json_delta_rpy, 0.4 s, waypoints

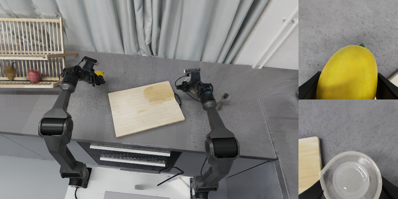R 472 -215 116, 66 12 -74, 18 -98 0, 44. L 470 288 109, 55 -14 -82, -32 -95 -5, 62. Camera -126 -37 883, 53 3 -85, 9 -100 2

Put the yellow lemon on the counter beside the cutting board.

{"right": {"position": {"x": 52.0, "y": -60.7, "z": -12.5}, "rotation": {"roll": 0.2, "pitch": -1.8, "yaw": -8.1}, "grip": 0.38}, "left": {"position": {"x": 38.5, "y": 53.6, "z": -14.2}, "rotation": {"roll": 0.1, "pitch": -3.4, "yaw": 14.2}, "grip": 0.57}}
